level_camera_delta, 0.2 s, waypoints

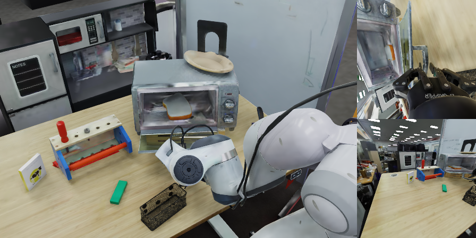R 9 839 803, -4 69 72, 4 72 -69, 32. Camera 915, 0 63 78, 100 0 0

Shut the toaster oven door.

R498501500500500500501
